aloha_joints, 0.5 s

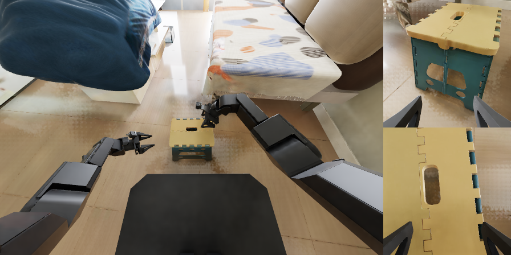R joints -36 13 35 -61 -22 62 51, 573 -34 281, 6 53 -85, 100 -9 1, 76. L joints 12 -31 -11 53 -26 -63 44, 484 261 212, 37 -86 -35, -92 -40 1, 58. Torso joints 300. Base. Camera 218 24 809, 51 1 -86, 0 -100 -1
[0.214, -0.538, -0.191, 0.933, -0.450, -1.107, 0.765, 0.58, -0.623, 0.224, 0.610, -1.071, -0.387, 1.081, 0.887, 0.76, 0.300, 0.000, 0.000, 0.000]

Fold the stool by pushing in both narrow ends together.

[0.265, -0.541, -0.324, 0.858, -0.537, -1.058, 0.926, 0.60, -0.459, 0.395, 0.489, -1.288, -0.476, 1.075, 0.814, 0.77, 0.300, 0.000, 0.000, 0.000]
